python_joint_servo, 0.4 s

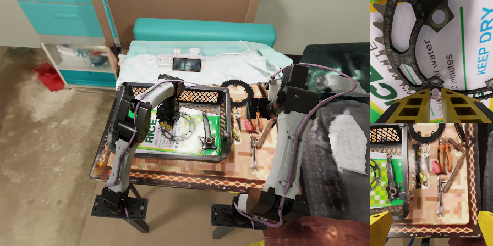R joints -12 77 98 -82 -5 -11, 278 -276 304, 49 -2 -87, 0 -100 2, 94. L joints -22 131 107 -80 1 -7, 356 81 39, -22 7 -97, -26 -96 -1, 11. Camera -167 -31 922, 53 3 -85, 7 -100 1
right.servo_j([-0.207, 1.341, 1.710, -1.436, -0.083, -0.192])
right.gripper.move(0.094)
left.servo_j([-0.385, 2.279, 1.871, -1.392, 0.023, -0.118])
left.gripper.move(0.011)

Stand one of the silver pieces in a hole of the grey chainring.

left.servo_j([-0.385, 2.284, 1.874, -1.378, 0.023, -0.119])
left.gripper.move(0.007)
